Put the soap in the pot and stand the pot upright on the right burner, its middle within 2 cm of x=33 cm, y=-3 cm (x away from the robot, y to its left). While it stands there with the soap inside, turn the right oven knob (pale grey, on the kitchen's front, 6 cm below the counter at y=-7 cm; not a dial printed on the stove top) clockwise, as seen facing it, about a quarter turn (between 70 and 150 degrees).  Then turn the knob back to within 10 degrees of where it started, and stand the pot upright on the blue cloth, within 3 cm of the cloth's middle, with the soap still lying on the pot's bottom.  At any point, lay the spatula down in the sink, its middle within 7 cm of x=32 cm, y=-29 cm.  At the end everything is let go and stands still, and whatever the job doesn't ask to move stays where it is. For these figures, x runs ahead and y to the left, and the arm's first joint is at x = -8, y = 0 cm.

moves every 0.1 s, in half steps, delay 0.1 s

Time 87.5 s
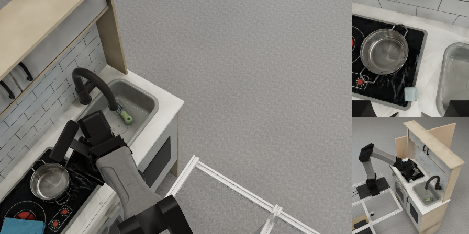C562 R443730331447583517531501595038

R471570507495494497507
R468558503498494498500
R466528506505496503500
R465512510507498505500
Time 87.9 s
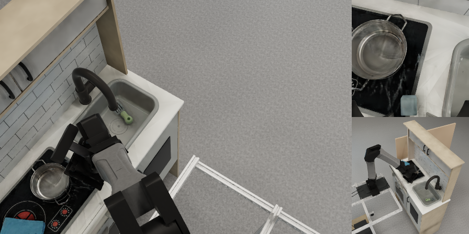C562 R440741333448584513529503596049

R477504506
R486502500
R490500500
R490498502
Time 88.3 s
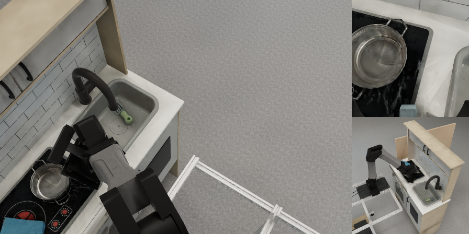C562 R438742333446583514528502596049

R490498502
R490498502
R494498501
hold
